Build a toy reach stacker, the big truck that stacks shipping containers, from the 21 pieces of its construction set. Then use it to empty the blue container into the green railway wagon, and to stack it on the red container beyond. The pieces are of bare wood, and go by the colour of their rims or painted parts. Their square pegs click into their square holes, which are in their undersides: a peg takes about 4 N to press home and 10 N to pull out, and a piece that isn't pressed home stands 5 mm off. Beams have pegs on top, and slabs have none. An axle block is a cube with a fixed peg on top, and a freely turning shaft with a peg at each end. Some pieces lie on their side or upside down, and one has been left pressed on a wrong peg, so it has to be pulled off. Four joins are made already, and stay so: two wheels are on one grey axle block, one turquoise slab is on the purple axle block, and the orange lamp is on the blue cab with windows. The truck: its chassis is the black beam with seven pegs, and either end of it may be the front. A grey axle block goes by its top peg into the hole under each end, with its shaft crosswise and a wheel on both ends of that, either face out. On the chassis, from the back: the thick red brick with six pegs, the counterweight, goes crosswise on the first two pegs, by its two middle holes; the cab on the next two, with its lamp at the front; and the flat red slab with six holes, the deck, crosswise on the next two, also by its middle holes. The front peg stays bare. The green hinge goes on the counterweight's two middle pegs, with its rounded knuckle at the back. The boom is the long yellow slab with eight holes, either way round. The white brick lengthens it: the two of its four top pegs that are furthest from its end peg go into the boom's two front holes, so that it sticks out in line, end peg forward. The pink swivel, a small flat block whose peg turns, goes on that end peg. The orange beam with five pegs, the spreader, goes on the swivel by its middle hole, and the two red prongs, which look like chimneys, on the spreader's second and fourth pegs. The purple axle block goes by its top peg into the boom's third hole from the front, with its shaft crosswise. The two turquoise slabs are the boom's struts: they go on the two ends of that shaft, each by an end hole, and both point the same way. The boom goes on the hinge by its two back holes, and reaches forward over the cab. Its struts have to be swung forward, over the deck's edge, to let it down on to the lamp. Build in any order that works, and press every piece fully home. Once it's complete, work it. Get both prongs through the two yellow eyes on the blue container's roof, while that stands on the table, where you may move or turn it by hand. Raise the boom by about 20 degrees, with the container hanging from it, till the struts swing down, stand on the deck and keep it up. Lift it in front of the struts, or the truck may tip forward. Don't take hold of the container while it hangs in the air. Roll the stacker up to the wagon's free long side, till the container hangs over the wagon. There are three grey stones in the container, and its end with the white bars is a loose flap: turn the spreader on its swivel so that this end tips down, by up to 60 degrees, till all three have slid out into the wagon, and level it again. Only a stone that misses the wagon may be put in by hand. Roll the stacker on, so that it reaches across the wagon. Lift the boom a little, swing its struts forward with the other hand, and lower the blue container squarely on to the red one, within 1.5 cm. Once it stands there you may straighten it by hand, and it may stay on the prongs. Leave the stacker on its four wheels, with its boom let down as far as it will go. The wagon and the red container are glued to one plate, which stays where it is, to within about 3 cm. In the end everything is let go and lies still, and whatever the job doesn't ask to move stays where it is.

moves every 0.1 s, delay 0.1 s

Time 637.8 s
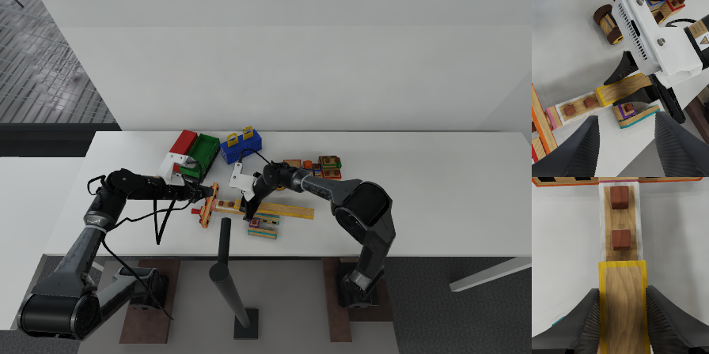C557 R480706351457590505514501599031 L459670346566566537574453452038

R485493490504503504490 L484505506503497503500
R490496494504503503490 L490505503501498502500
R494498497504502503490 L496505501
R496498501504502503490 L498505500
R496498503504502504490 L499505500
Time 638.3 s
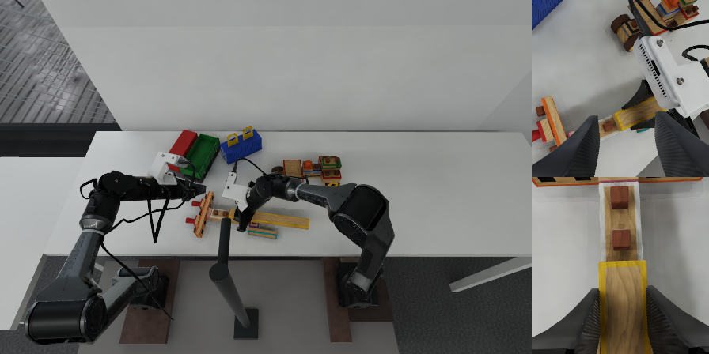C557 R478708346457590506515501599031 L455670348563565541576456453038

R495498503504502504490 L499505500
R495499502504501504490 L499505500
R495499502504501503490 L499505500
R495497503504501503490 L499504500
R495495505504502503490 L499503501
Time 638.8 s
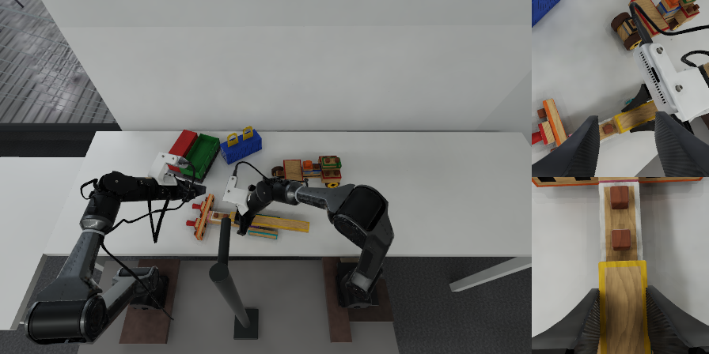C557 R478711344457590506515500599031 L455671347563566541576456453038

R495493506504502503490 L499502501
R496493506504502503490
R496493507503502503490
R496493507504502503490
R497494506503501503490
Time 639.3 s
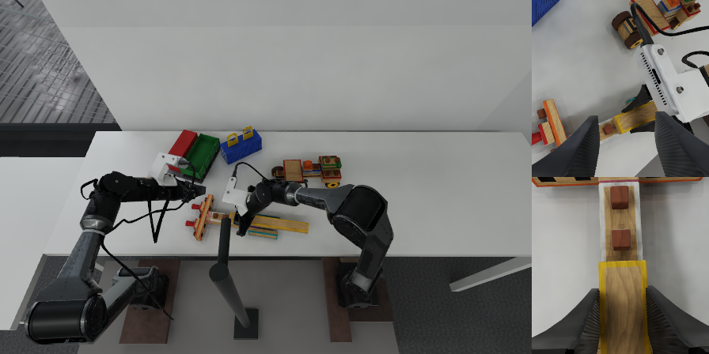C557 R477710345456589507516499599031 L455671348563566541576456453038

R498495504502501502490
R499496502
R499496501
R500497501
R500497501
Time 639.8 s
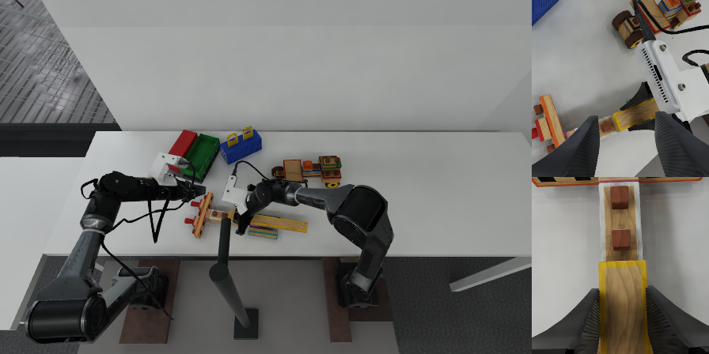C557 R476710346455589509516498599031 L455671348563566541576456453038

hold
hold
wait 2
L502504495506505503500
L504509489511510506500
L505511486516513508500
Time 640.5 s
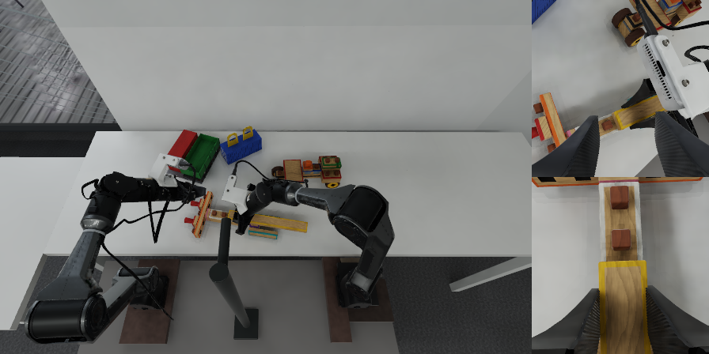C557 R476709346455589509516498599031 L455674346563567540575459449038

L506509485518514508500
L506508485519514507500
L507507486519514507500
L507507486519514507500
L507507486519514507500
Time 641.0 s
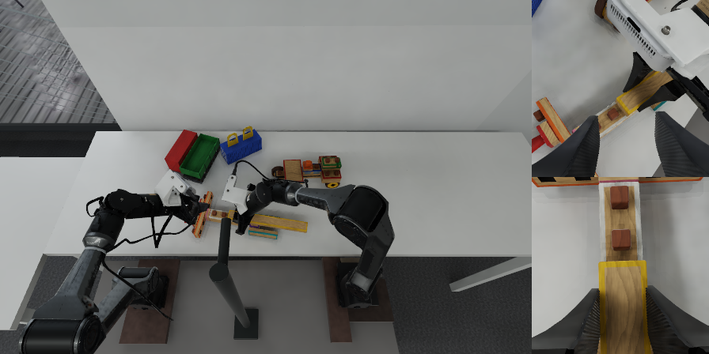C557 R476709346455589509516498599031 L456680340564565541565483426038

L507508486519514507500
L507508486519514507500
L506508486518514507500
L506509487518514507500
L506509487518514507500
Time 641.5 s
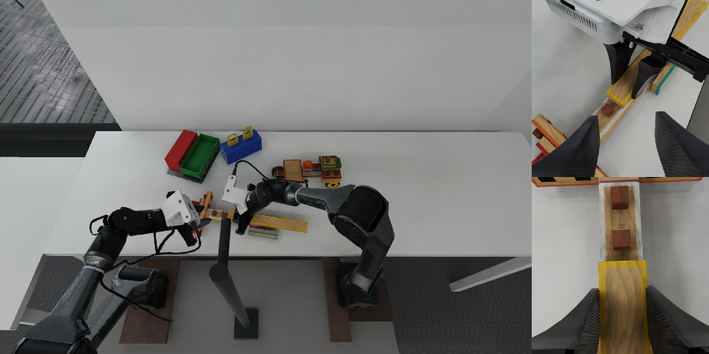C557 R476709346455589509516498599031 L458685333566562542548509413038

L507509487518513507500
L507509487518513507500
L506509487518513507500
L504509489517512508500
L503507491515510507500
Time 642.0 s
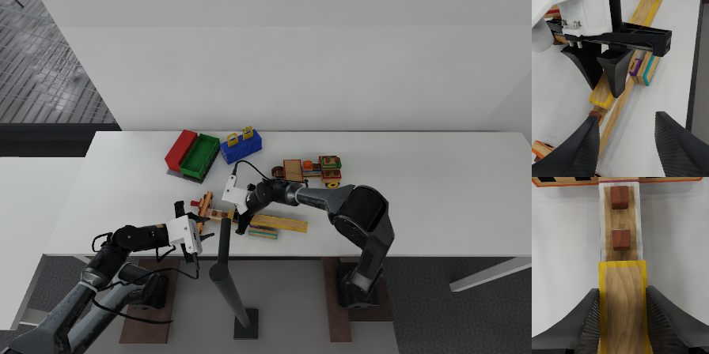C557 R476709346455589509516498599031 L461690326569558542526534410038

L502505495513508506500
L500502499509504503500
L500501501508502502500
L500501501508503503500
L500501500509503503500
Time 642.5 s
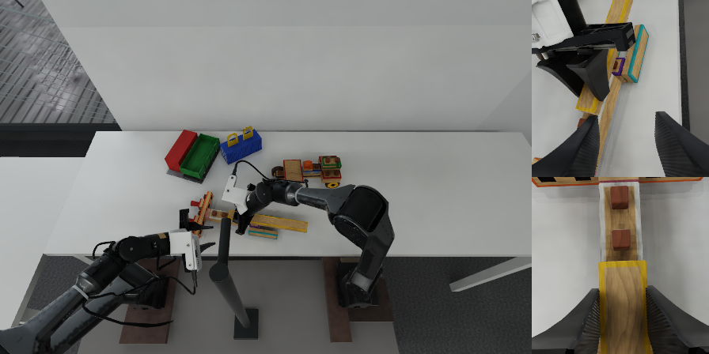C557 R476709346455589509516498599031 L462693323571558541514545412038

L500501500510503503500
L500500501510503503500
L500497505508501501500
L500494508506498500500
L500493509505497499500
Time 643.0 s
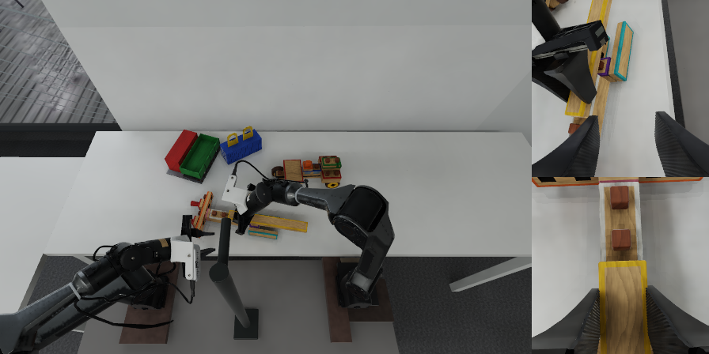C557 R476709346455589509516498599031 L462695320571559539505550414038

L500492509505497499500
L500491510506497498500
L500491510506498498500
L500492509505498498500
L500495506503499499500
